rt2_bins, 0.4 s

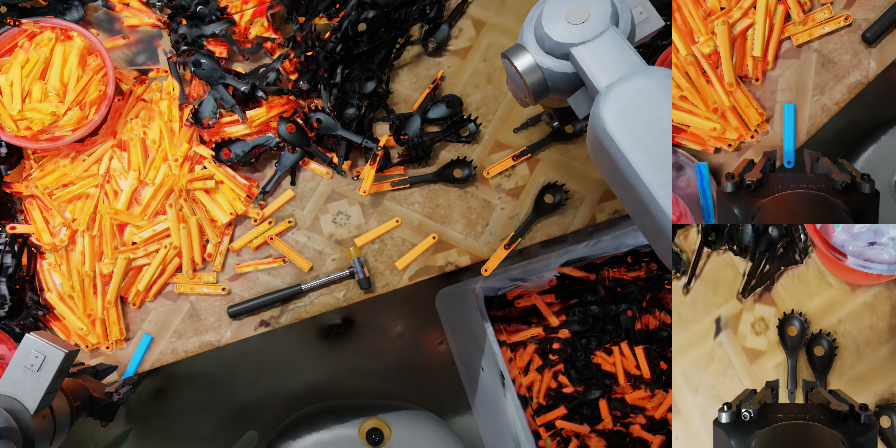R 696 -212 43, 17 -28 -94, -87 -50 -1, 24. L 315 371 26, 9 -4 -99, -41 -91 0, 30. Camera 407 82 736, 17 0 -99, 1 -100 0

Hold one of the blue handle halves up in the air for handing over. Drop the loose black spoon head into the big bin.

0 131 123 111 126 128 128 200 129 127 119 128 128 128 180
